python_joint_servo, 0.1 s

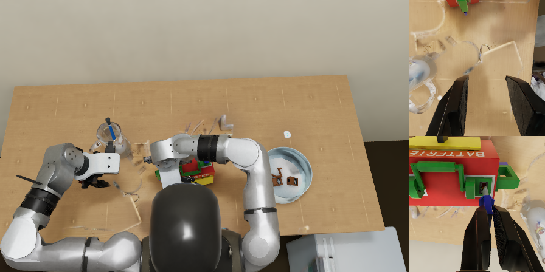R joints -110 -19 88 11 -3 -18 73, 253 58 159, 16 2 -99, -18 98 -1, 6. L joints -96 106 -88 -18 -36 16 -76, 211 213 193, -1 -34 -94, -100 -1 1, 36. Camera -42 -15 1046, 39 -3 -92, -4 -100 1
right.servo_j([-1.916, -0.336, 1.544, 0.188, -0.044, -0.312, 1.267])
right.gripper.move(0.006)
left.servo_j([-1.679, 1.844, -1.541, -0.309, -0.623, 0.284, -1.335])
left.gripper.move(0.036)

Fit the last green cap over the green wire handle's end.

right.servo_j([-1.907, -0.328, 1.556, 0.198, -0.058, -0.306, 1.256])
right.gripper.move(0.000)
